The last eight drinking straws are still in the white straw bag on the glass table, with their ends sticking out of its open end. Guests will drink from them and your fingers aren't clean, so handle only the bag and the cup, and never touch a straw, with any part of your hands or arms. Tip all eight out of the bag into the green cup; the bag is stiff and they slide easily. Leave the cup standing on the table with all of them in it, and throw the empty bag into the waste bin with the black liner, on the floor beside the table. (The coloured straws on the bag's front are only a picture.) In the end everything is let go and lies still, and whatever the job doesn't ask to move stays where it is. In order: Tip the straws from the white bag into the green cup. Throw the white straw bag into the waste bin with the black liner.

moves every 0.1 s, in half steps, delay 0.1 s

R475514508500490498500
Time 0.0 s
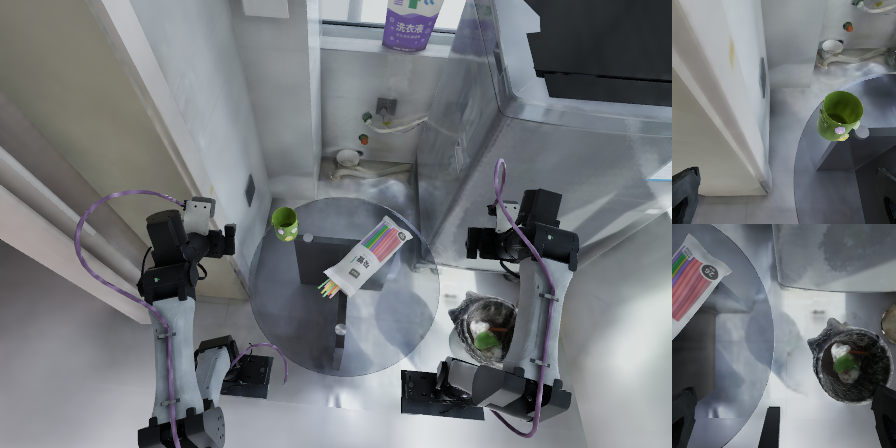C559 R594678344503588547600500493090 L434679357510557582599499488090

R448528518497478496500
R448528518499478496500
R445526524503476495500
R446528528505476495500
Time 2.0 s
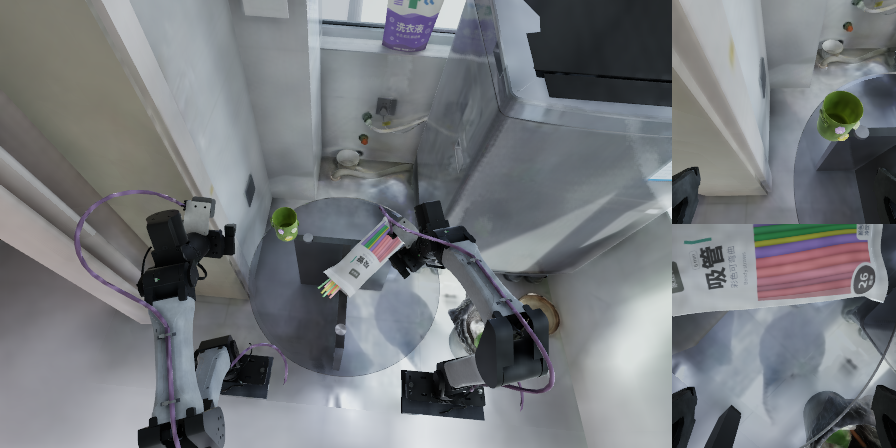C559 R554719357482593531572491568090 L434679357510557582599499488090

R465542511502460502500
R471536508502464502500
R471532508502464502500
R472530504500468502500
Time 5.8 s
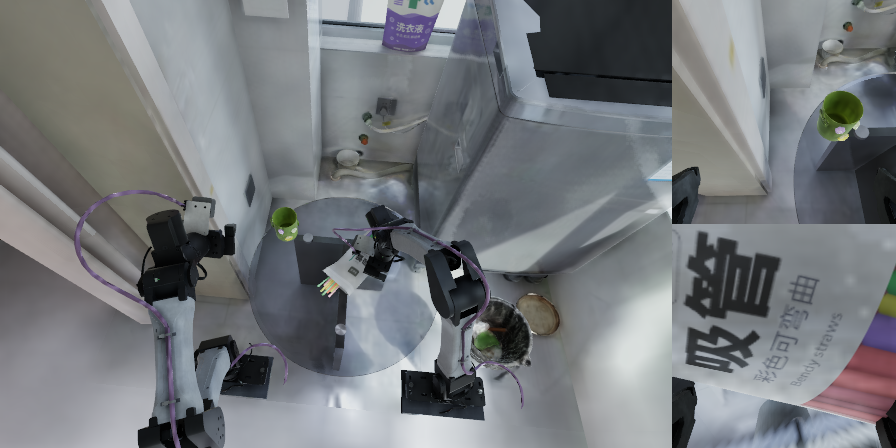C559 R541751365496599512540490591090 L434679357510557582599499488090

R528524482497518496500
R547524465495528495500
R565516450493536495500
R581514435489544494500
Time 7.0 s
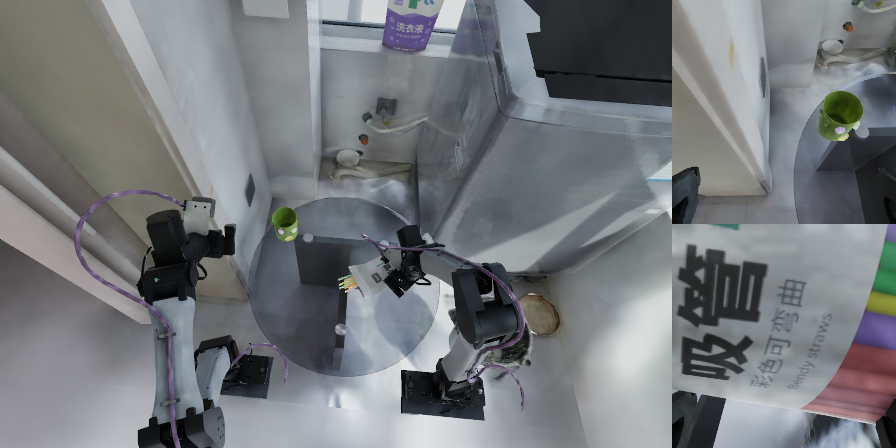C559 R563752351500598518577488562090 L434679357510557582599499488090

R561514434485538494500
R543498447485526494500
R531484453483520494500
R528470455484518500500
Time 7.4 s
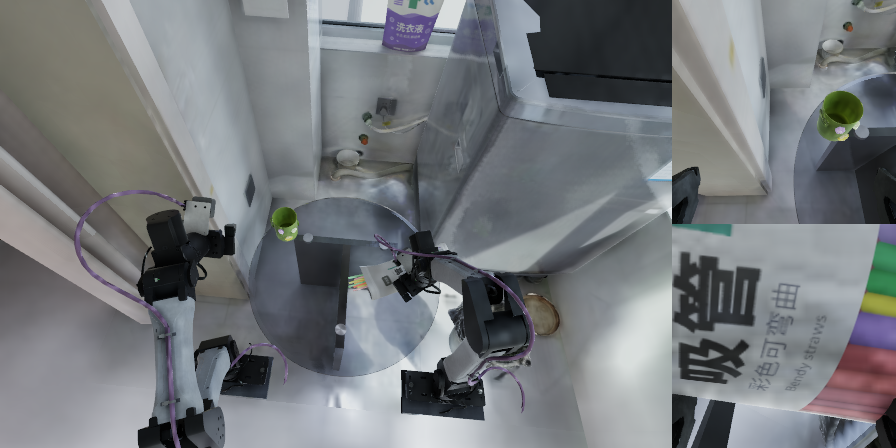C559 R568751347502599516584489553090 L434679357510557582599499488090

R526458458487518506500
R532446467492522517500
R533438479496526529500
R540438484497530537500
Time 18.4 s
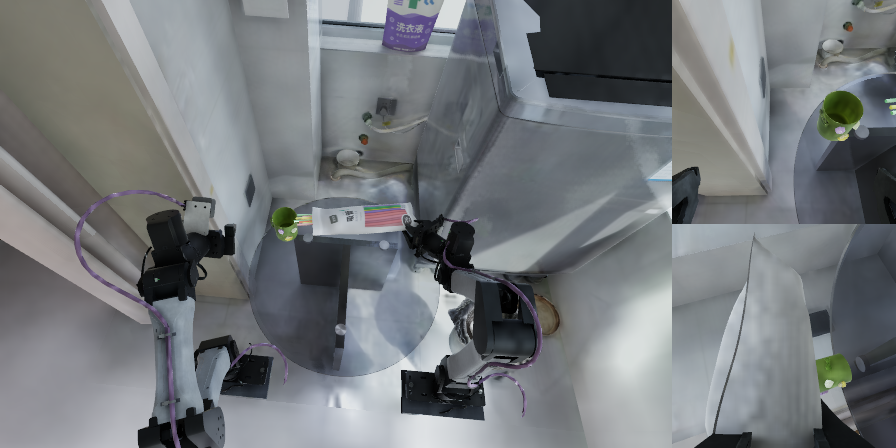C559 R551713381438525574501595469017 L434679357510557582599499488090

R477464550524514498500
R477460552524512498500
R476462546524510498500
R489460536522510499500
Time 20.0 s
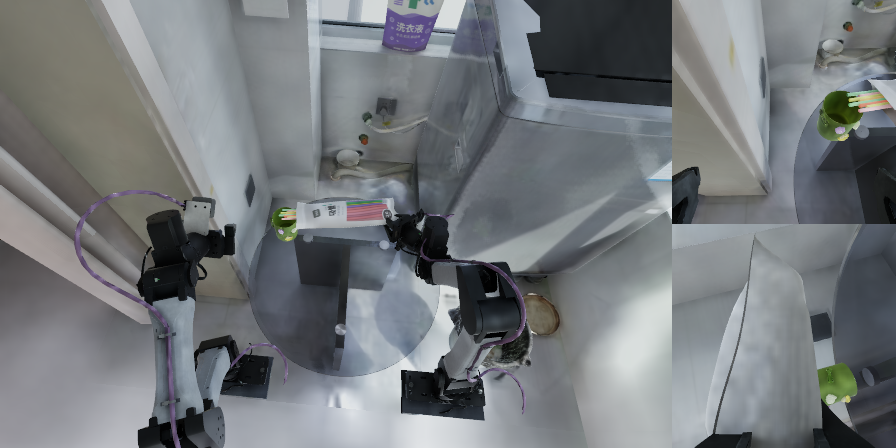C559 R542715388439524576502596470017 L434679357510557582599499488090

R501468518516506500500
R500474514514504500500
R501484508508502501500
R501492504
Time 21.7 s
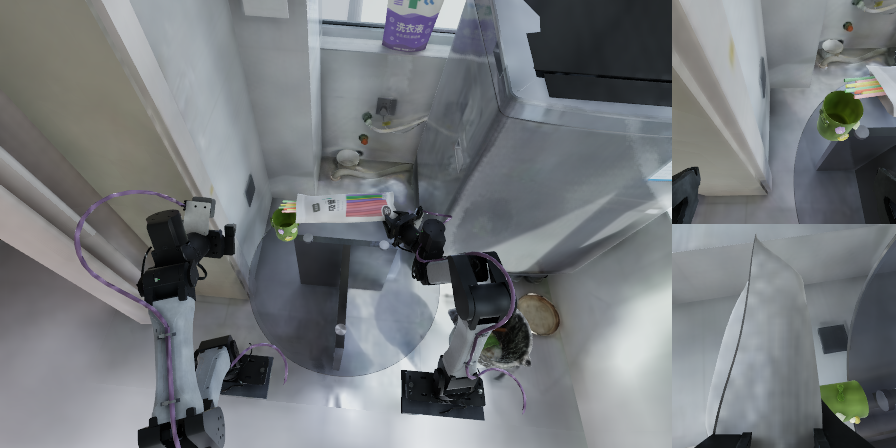C559 R541716392441514579500599483017 L434679357510557582599499488090

R500532488503500493500
R498526488505500491500
R498524488505500491500
R498522488504500489500
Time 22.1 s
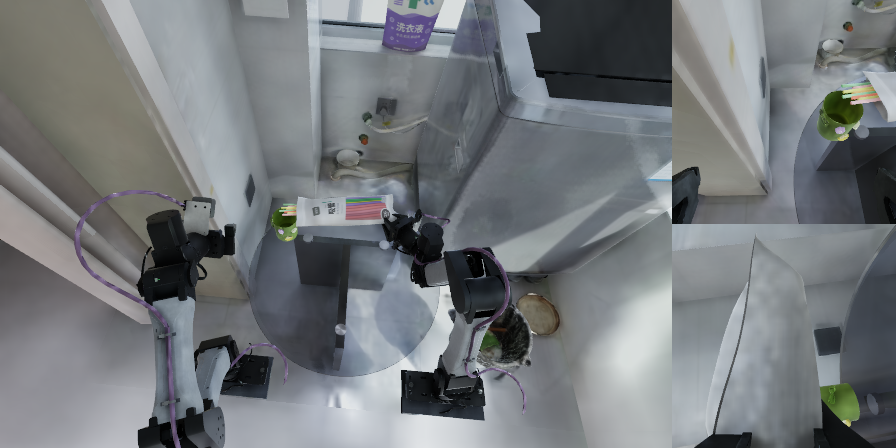C559 R541719392441513580502599485017 L434679357510557582599499488090

R500524488504500489500
R500522488502500488500
R500524488502500486500
R500520486502500484500
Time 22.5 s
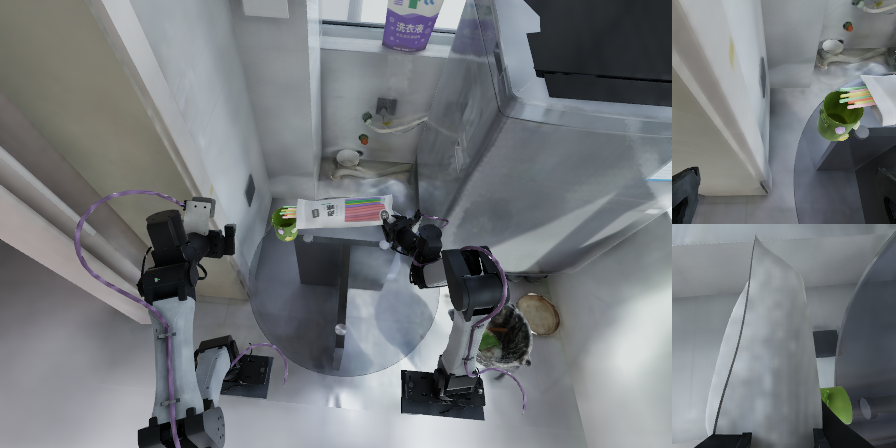C559 R541720392441513580506599489017 L434679357510557582599499488090

R500518486500500484500
R498514486499500482500
R498510486497500482500
R498500486497500482500
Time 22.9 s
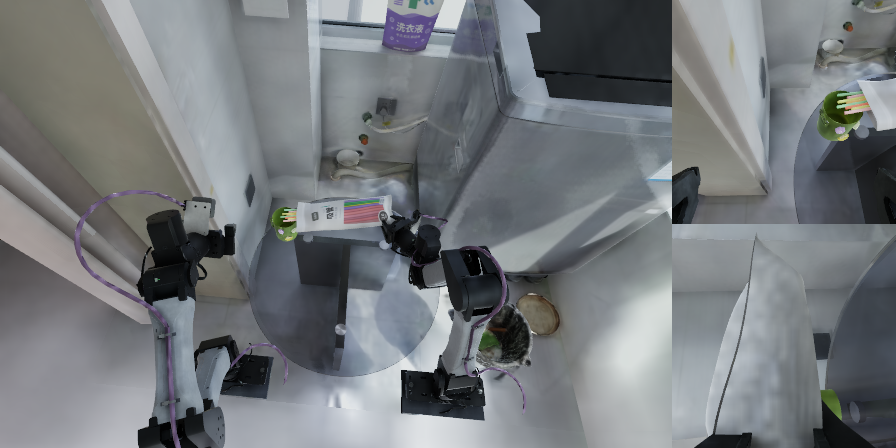C559 R540722392442515580512599490017 L434679357510557582599499488090

R498488486500500484500
R498486486499500482500
R498488488499500482500
R496488488499500482500
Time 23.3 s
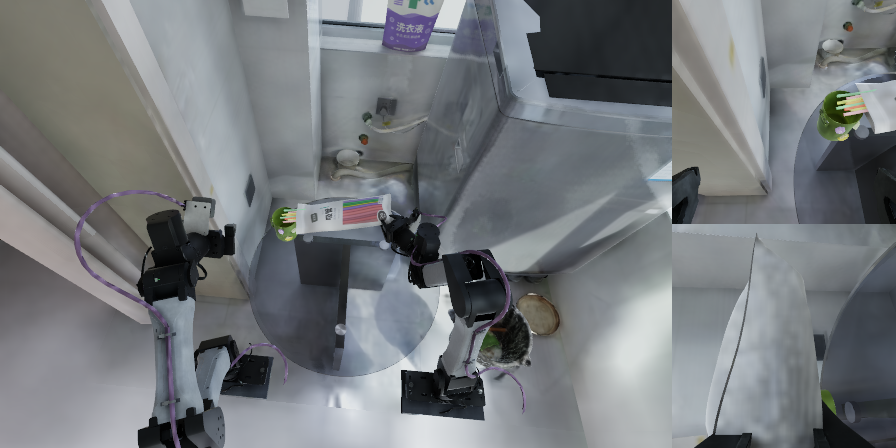C559 R539718391443517580518598492017 L434679357510557582599499488090

R497486490497500480500
R497486490497500480500
R497484492497498480500
R497486490497500480500
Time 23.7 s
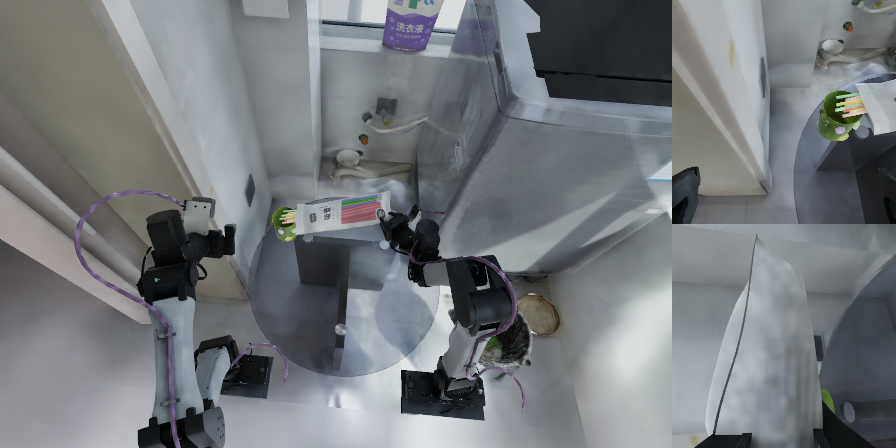C559 R538715391444519580523597493017 L434679357510557582599499488090

R497486490497500478500
R495484491497500478500
R497482490497500478500
R497482490497500476500
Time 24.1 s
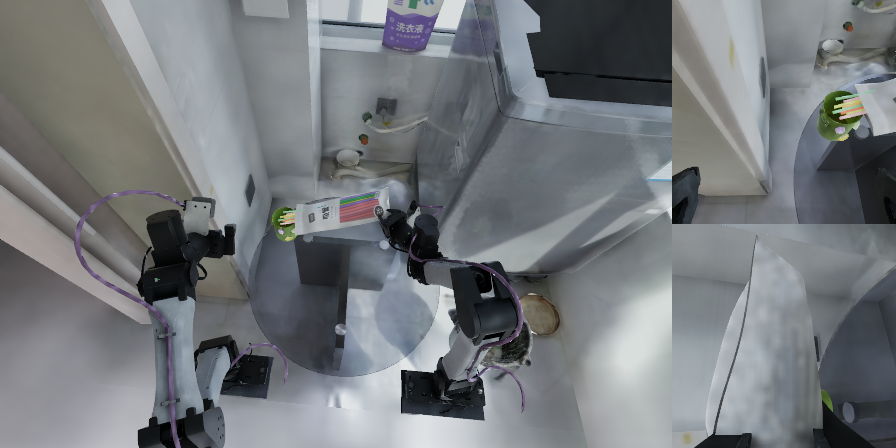C559 R536711391445522580530595494016 L434679357510557582599499488090

R497482490497500476500
R494480489496500474500
R492480489496500474500
R492476487496502472500
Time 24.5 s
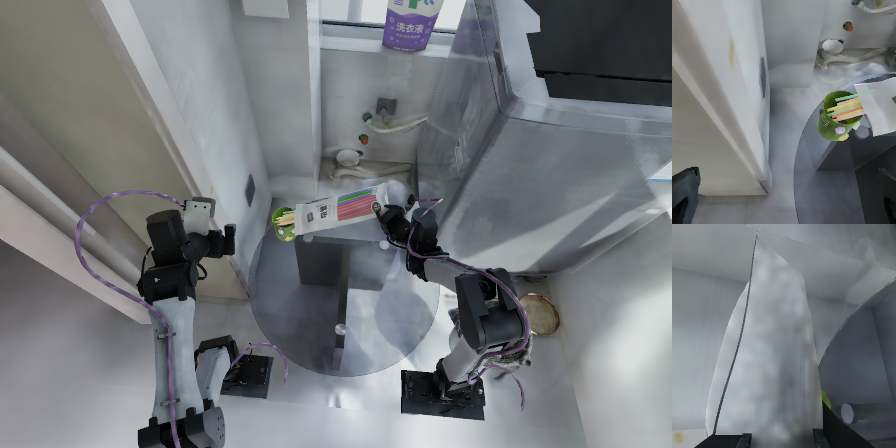C559 R534706391446526580538592496016 L434679357510557582599499488090

R490474487498502472500
R488472486498500470500
R488468486498500470500
R486466486498500470500
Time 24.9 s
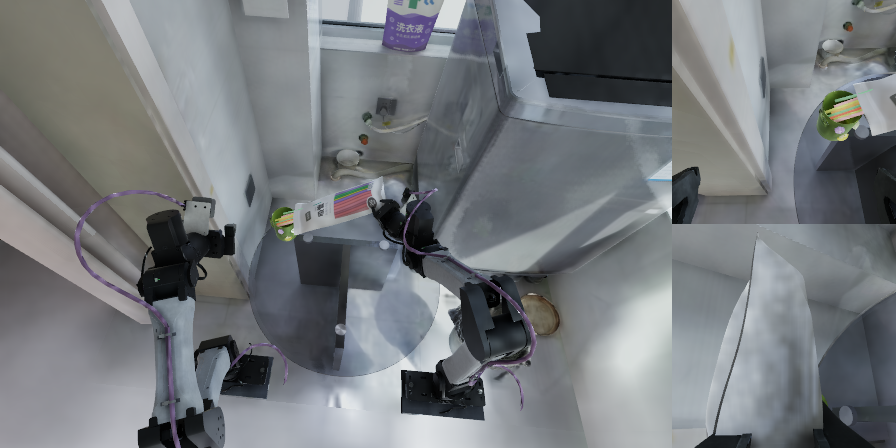C559 R531700391449530580548588497016 L434679357510557582599499488090

R486464486497500468500
R484464484497500468500
R484462484497500468500
R483462482497500468500
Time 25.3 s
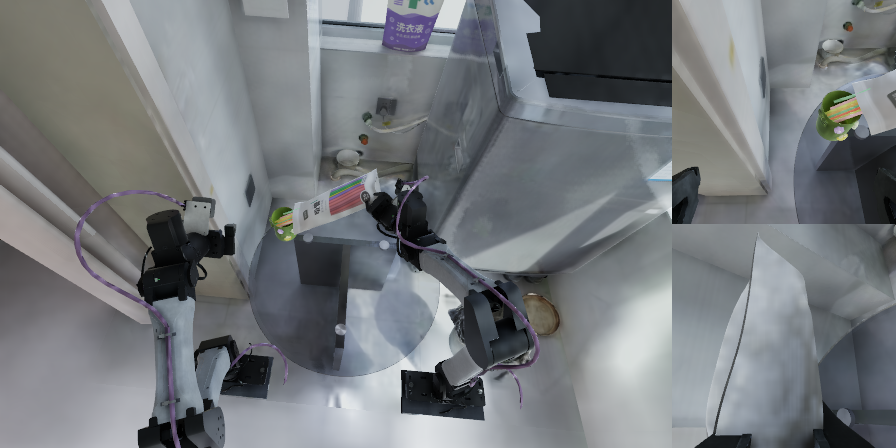C559 R526693391452535580558581499016 L434679357510557582599499488090

R483460480497500466500
R483458480497500466500
R483458480497500466500
R483460482497502468500
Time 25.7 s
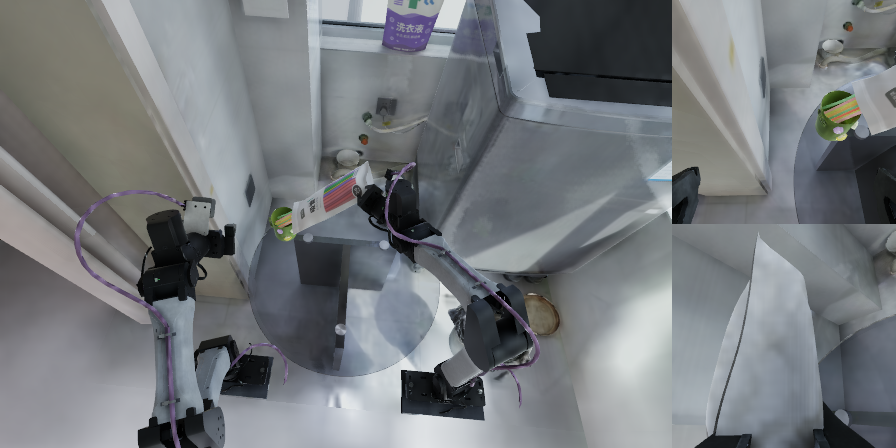C559 R520685391456539581568573502016 L434679357510557582599499488090

R483466482495502466500
R482472485495502468500
R480478489493500469500
R490486489492500473500
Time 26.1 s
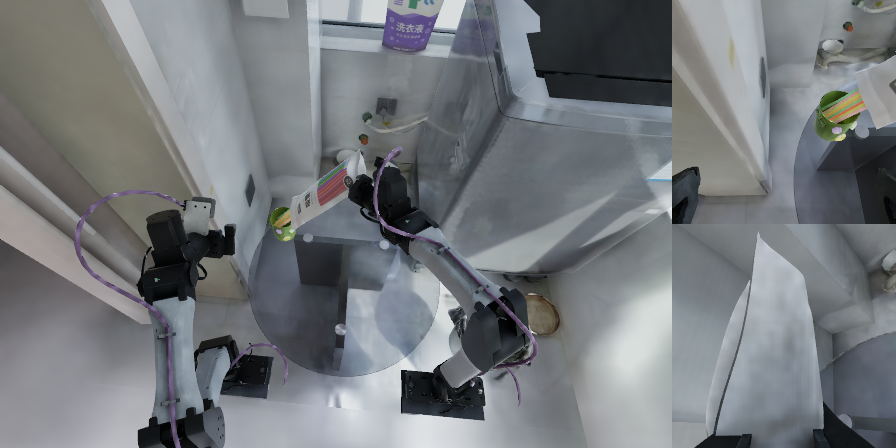C559 R514674390460541582576565504016 L434679357510557582599499488090

R497490490491500477500
R508486489491500479500
R515480490491500481500
R521474489492498485500
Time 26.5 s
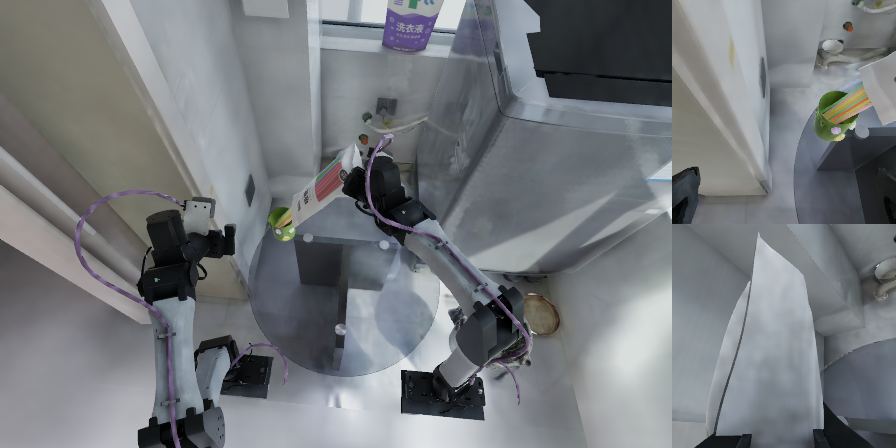C559 R513668390463544582580560504016 L434679357510557582599499488090

R525470490492498489500
R537468491491498493500
R547468493491498495500
R558468496490498499500
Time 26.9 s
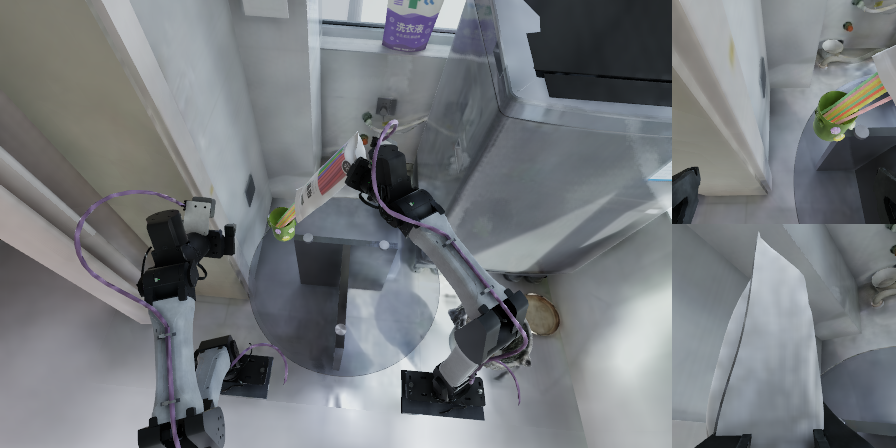C559 R516659390464544582581558505016 L434679357510557582599499488090

R560468493490496501500
R559472489491494505500
R559474487491492509500
R560480485492492511500
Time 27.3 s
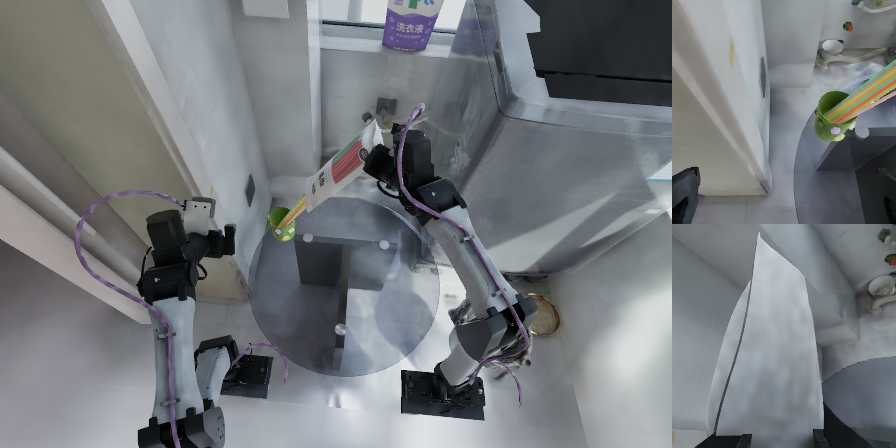C559 R526653392463543582579562503016 L434679357510557582599499488090

R558476481494492511500
R541474476495494509500
R536464470497494508500
R536458470497494508500
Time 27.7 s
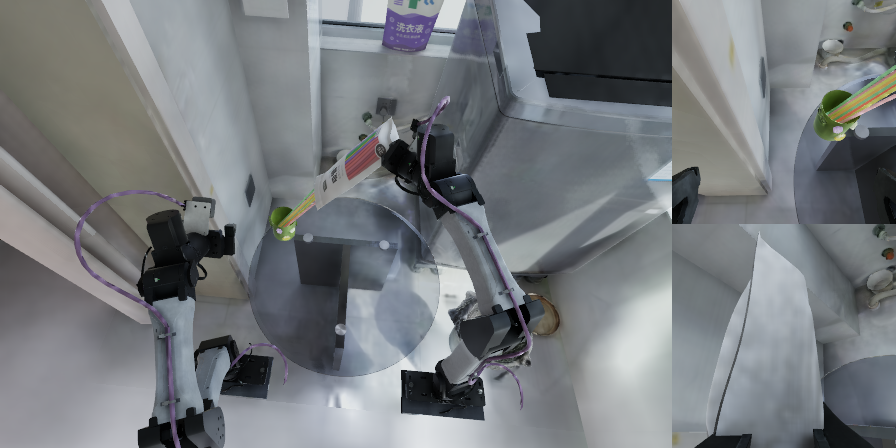C559 R534651394460543581575566502016 L434679357510557582599499488090

R543454474499496508500
R549454479501500506500
R531470477
R513484476
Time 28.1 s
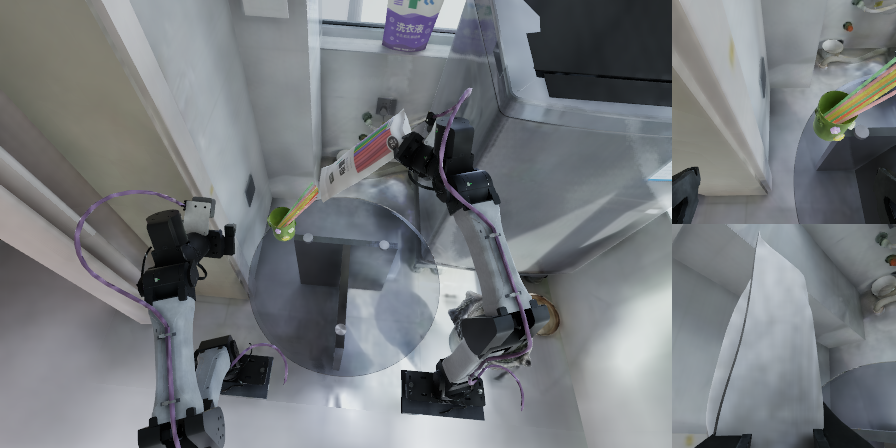C559 R540645394460540582573568503016 L434679357510557582599499488090

R504494475496496501500
R505498477496496501500
R505496477
R505496477
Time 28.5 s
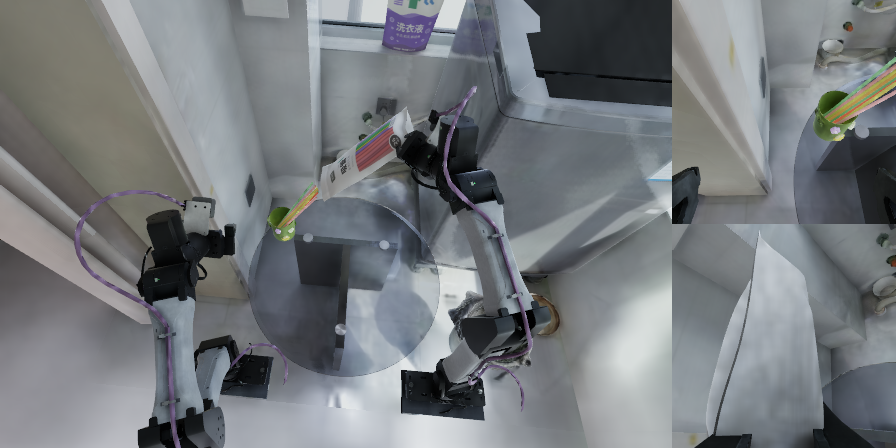C559 R540645393459540582573568503016 L434679357510557582599499488090

R507494479
R506494485
R505498491
R502506500
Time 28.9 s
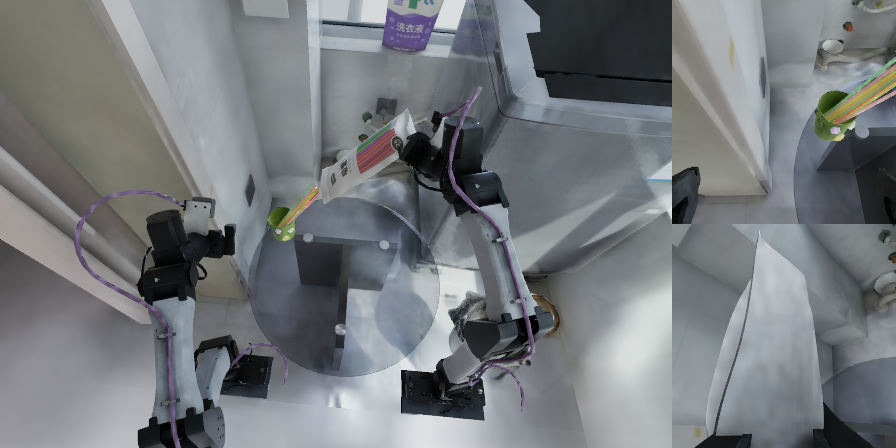C559 R541643390458540581573569504016 L434679357510557582599499488090

R500510502
R499510504
R499508504
R499508504
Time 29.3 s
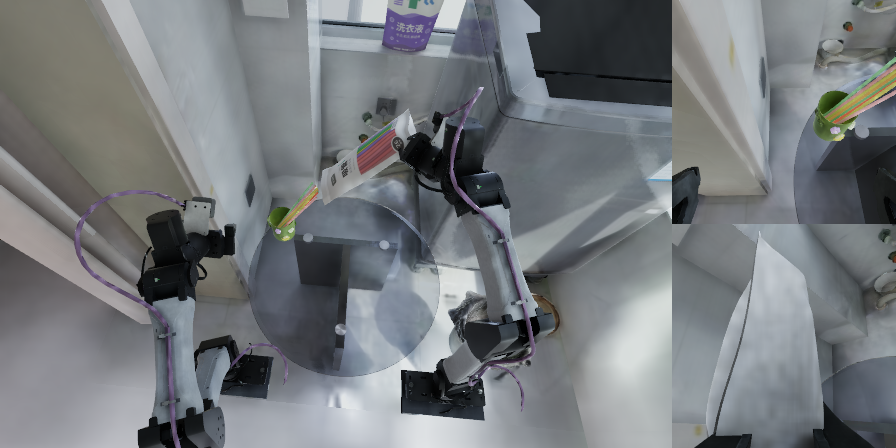C559 R541643390458541581573569503016 L434679357510557582599499488090

R499506504
R499506504
R499502504
R499502504
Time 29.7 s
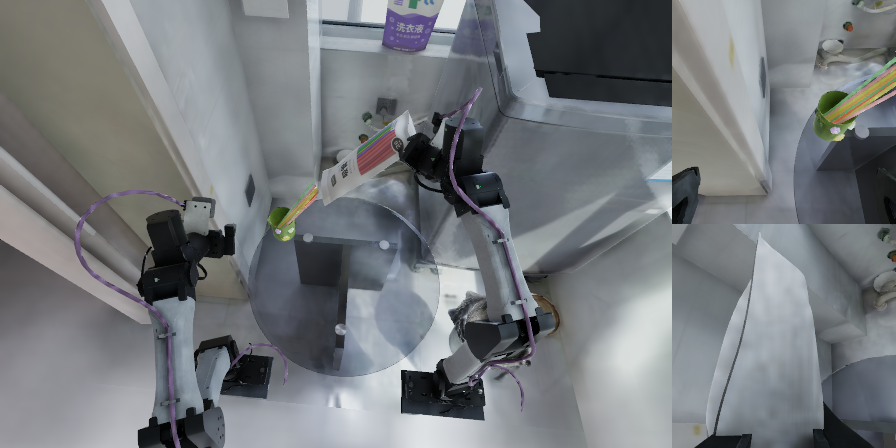C559 R541644390458541581573568503016 L434679357510557581599499488090

R499502504
R499502504
hold
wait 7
R502496500
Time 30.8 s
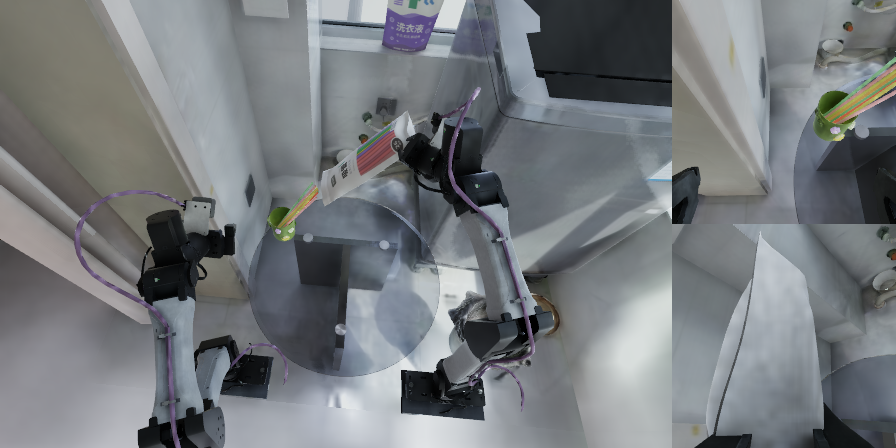C559 R541644391458542581573568503016 L434679357510557581599499488090

R500496500
R523500480
R545502461
R552502452
R557488437
R554480429506494501500
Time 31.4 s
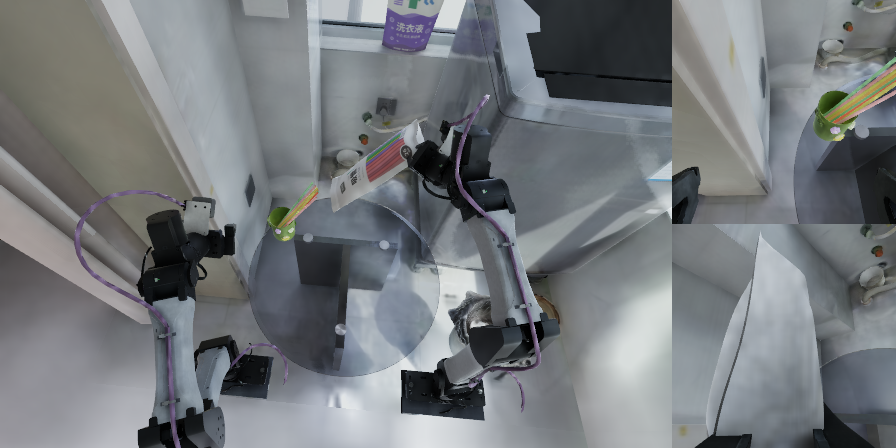C559 R550648386461544581574568499016 L434679357510557581599499488090

R560490425506494501500
R542492441504494501500
R540504440502492502500
R542508439500490502500
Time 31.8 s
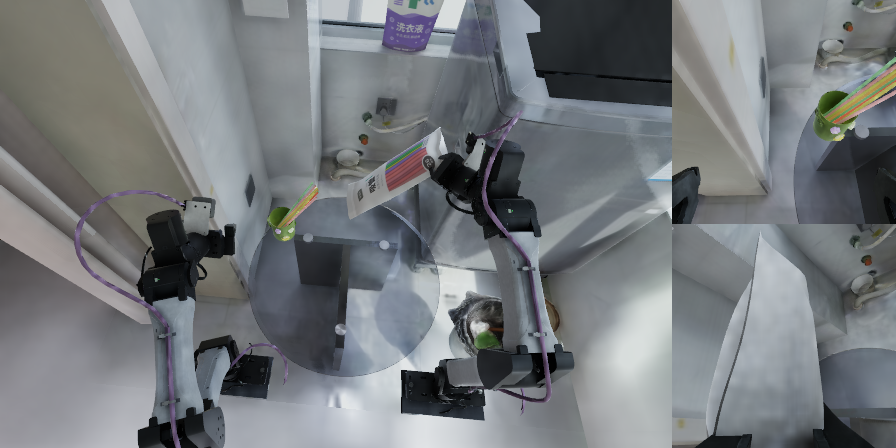C559 R559646379462541582574568500016 L434679357510557581599499488090

R553516432498490502500
R540506440500492502500
R531508437500490502500
R535516434500488502500
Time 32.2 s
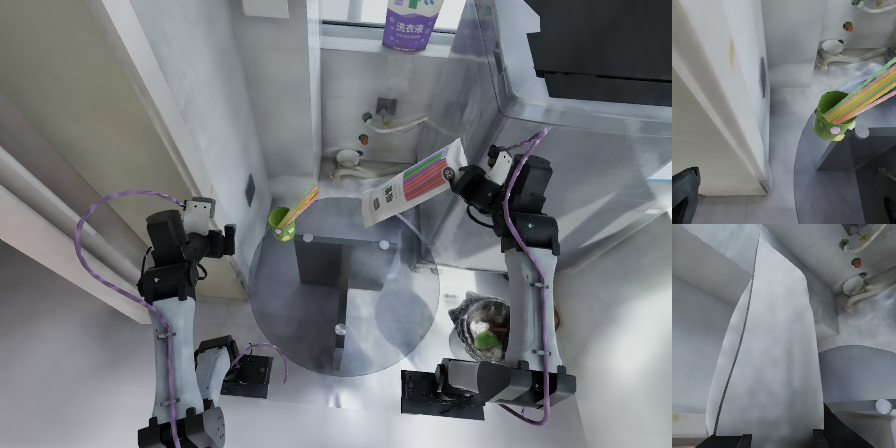C559 R570648372462541583573568500016 L434679357510557581599499488090

R546524429498488502500
R536520440498490502500
R527518439498488502500
R527522435499486504500
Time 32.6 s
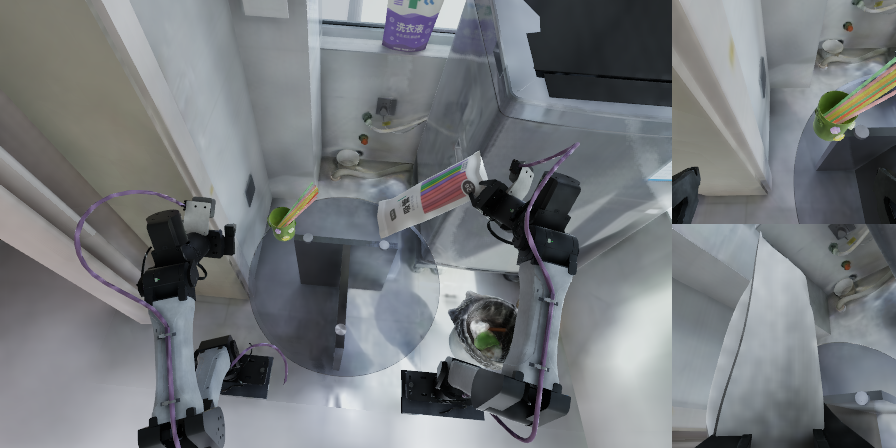C559 R579651366463541583574567500016 L434679357510557581599499488090

R540528427497488505500
R525524440497488505500
R518524441498486502500
R521528438498486502500
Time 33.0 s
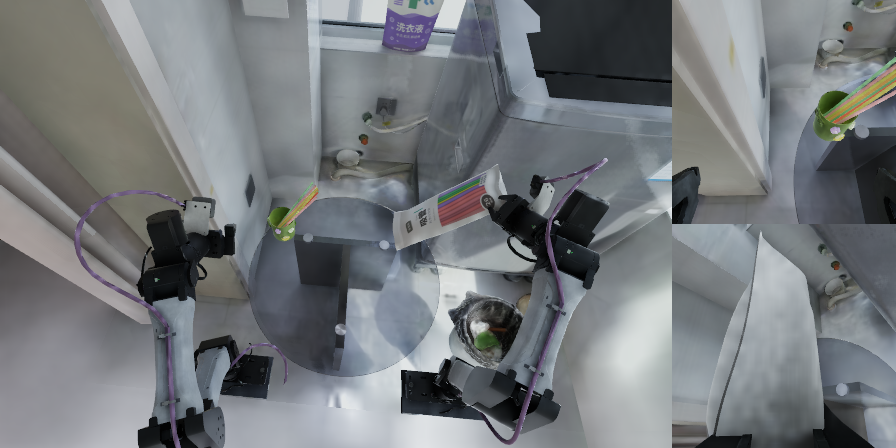C559 R589654359464542583574567499016 L434679357510557581599499488090

R536534432498490502500
R520528443499490504500
R514532447498488502500
R519538449496490503500
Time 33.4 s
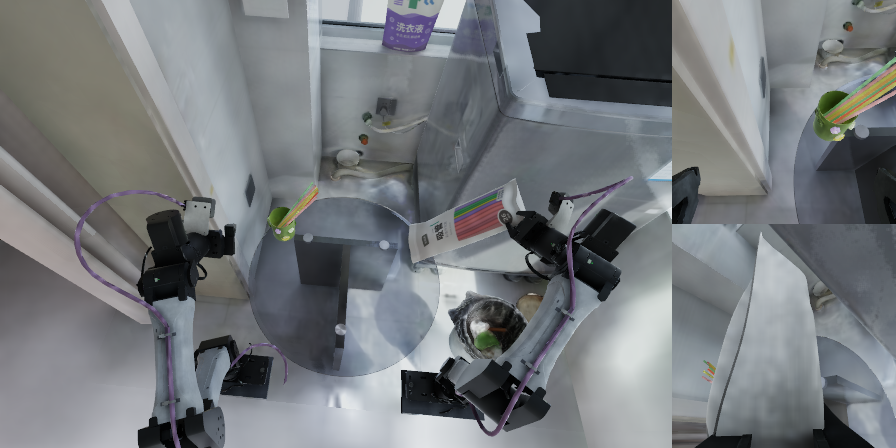C559 R599658351467543584577563498016 L434679357510557581599499488090

R536546442496494501500
R524538454497494505500
R518538455498494502500
R520540455498494500500
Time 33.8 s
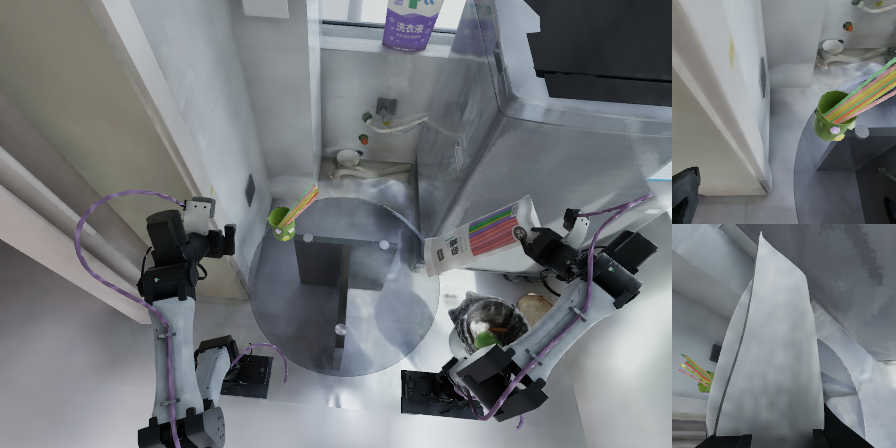C559 R608664345471546584580560495016 L434679357510557581599499488090

R531546449498498498500
R520538461
R517542463500498500500
R519542463502500498500
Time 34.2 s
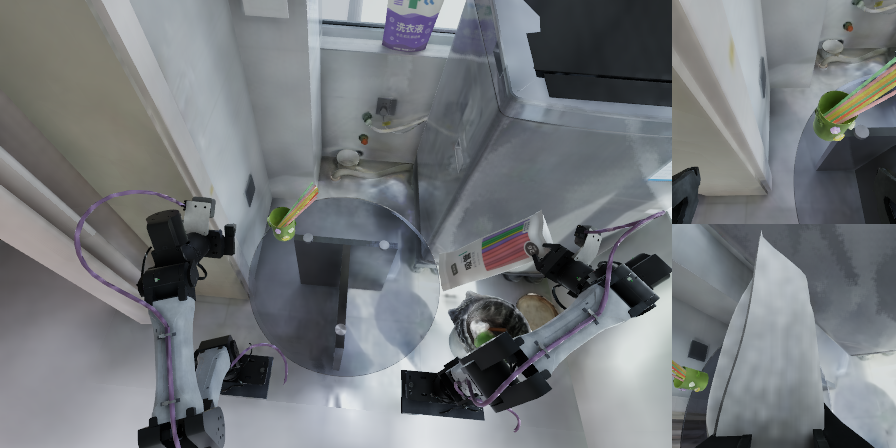C559 R616670339476549584583555492016 L434679357510557581599499488090

R530550457501504496500
R521538467500504498500
R522544470499504496500
R528550472501506492500
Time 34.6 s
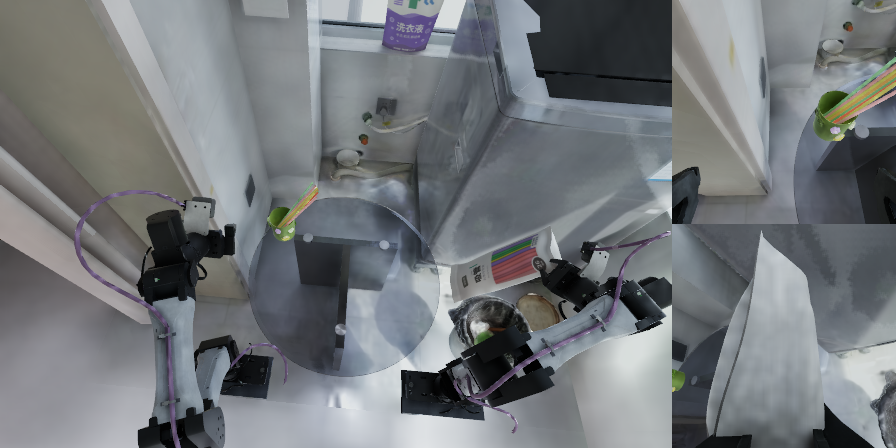C559 R623677334482551584586550488016 L434679357510557581599499488090

R539562466498510488500
R530548473499508490500
R531548477498506488500
R533554477500508488500
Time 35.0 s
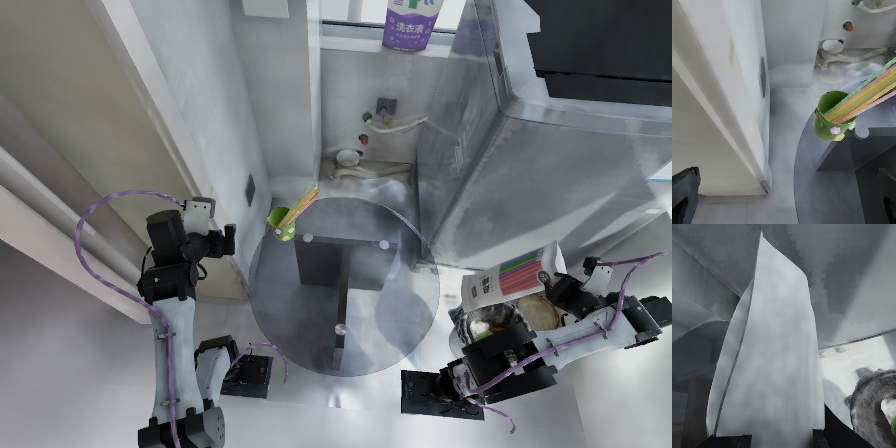C559 R630685329491553584589543483016 L434679357510557581599499488090

R538570472498510488500
R527556478499508490500
R528556484498508488500
R530562485500508488500
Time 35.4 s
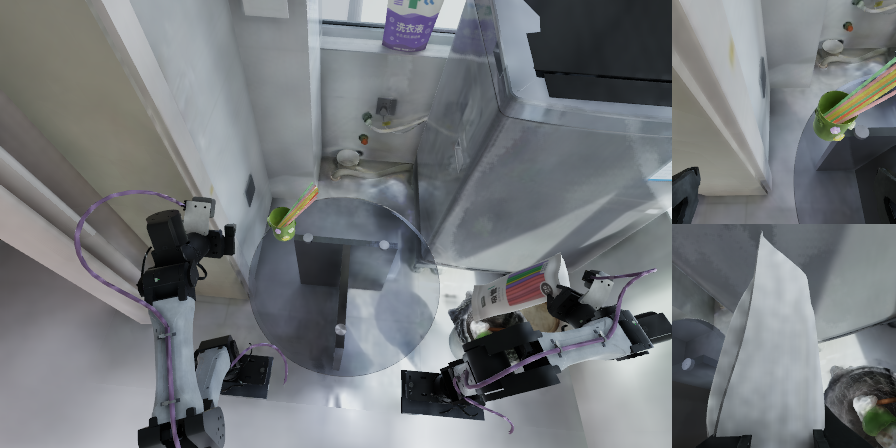C559 R636696325500554584591535477016 L434679357510557581599499488090

R534576481498512488500
R526558484499510490500
R527560488501508490500
R527566490501508490500
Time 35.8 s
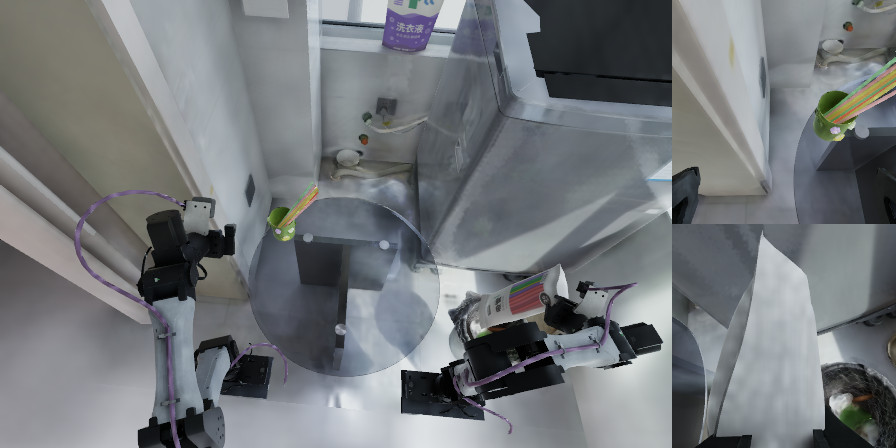C559 R641705323508555583592528473016 L434679357510557581599499488090

R527584488501510492500
R519566491501508494500
R519562495501508494500
R522564497503508492500
